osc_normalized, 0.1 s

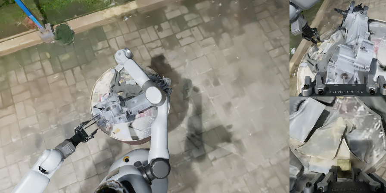R 660 -430 27, 6 -24 -97, 98 21 1, 25. L 375 -22 278, 31 -74 -59, -92 -9 -37, 59. Camera 105 -193 1386, 23 -14 -96, -50 -86 0

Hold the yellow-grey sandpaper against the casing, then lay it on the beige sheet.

[-0.002, 0.000, -0.009, 0.000, 0.000, 0.000, 0.64, 0.000, 0.000, 0.000, 0.000, 0.000, 0.000, -0.17]
